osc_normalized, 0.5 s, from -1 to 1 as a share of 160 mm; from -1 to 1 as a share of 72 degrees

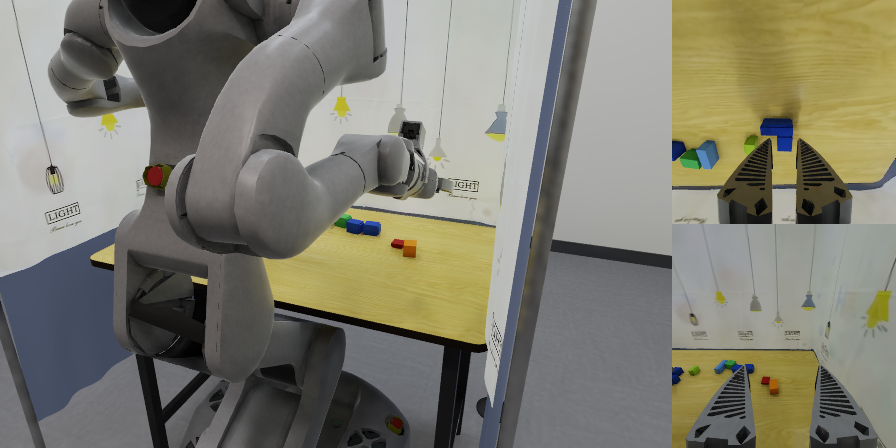R 359 -249 229, 93 3 -37, 3 -100 -1, 119. L 524 253 62, 34 -1 -94, 3 100 0, 45. Camera -604 -440 529, 86 35 -38, 37 -93 0

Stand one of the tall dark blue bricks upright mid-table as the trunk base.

[0.000, 0.000, 0.000, 0.000, 0.000, 0.000, -0.99, 0.069, 0.000, -0.124, 0.000, -0.002, -0.007, 0.23]
